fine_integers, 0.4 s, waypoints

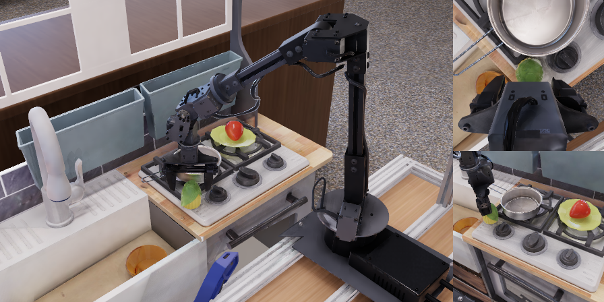R 260 123 57, 8 -5 -100, -65 -76 -2, 54. Camera -331 562 626, 62 -55 -56, -66 -75 0
26027,12301,5747,29299,-10823,1483,5448

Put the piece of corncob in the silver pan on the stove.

26107,12207,3245,29217,-10843,1374,5600
